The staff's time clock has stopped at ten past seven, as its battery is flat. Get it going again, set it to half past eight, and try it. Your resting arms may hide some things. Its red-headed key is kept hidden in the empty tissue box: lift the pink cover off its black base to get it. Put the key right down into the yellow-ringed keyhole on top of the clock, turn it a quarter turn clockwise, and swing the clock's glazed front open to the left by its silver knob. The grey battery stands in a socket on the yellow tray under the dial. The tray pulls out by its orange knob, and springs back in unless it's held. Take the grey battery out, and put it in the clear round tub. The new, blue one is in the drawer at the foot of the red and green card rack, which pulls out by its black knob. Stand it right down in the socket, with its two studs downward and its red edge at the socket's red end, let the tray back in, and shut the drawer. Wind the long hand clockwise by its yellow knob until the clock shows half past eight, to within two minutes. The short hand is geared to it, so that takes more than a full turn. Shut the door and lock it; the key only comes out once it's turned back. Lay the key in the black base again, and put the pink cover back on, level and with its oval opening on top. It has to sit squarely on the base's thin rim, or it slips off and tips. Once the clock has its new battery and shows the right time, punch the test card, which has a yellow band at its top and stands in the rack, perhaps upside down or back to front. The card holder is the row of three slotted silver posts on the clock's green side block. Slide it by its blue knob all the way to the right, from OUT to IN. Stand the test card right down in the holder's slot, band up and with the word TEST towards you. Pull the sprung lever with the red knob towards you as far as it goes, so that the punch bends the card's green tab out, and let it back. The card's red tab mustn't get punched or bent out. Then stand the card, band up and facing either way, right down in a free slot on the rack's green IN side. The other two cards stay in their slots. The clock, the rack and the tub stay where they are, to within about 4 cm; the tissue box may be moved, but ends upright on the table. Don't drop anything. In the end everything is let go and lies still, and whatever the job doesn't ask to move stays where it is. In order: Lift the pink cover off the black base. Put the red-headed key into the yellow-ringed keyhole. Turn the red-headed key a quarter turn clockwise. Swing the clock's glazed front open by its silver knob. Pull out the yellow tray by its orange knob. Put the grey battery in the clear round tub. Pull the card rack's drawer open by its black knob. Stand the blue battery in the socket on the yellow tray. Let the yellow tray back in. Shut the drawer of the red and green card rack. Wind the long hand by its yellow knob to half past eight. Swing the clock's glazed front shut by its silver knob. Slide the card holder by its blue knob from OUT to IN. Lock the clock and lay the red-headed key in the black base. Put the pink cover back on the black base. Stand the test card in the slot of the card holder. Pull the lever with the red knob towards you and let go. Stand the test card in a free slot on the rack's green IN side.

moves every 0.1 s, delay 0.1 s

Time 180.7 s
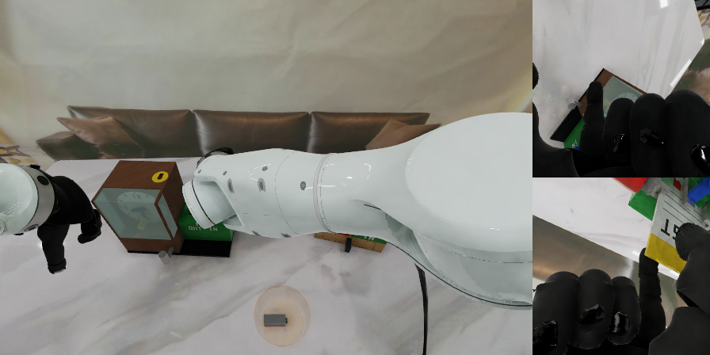C544 R470618360466594500494498400018e542540282 L417599309467586461490537592055e378549229

R490500500
R493500499500500500496
R496500499
hold
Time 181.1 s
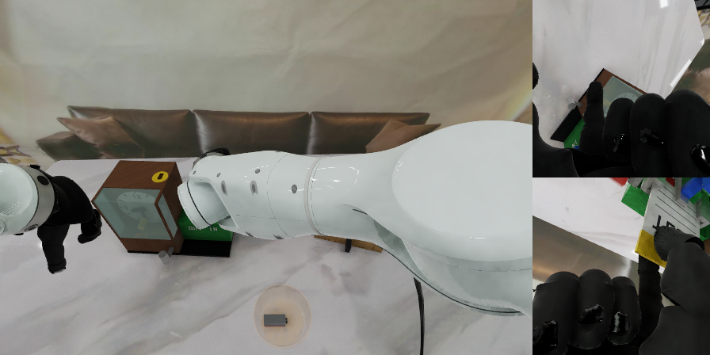C544 R468619360466594500495498400001e540541282 L417599309467586461490537592055e378549229

hold
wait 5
R499491500
R499482500
R499470500
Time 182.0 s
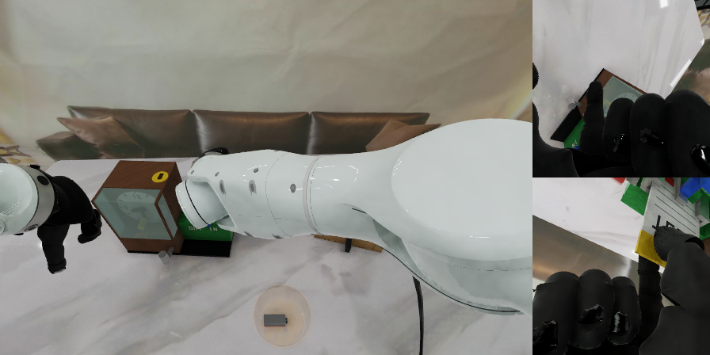C544 R467617360466594500495498400001e540540282 L417598309467586461490537592055e378549229

R500464501
R501462502
R501462502
R501467502
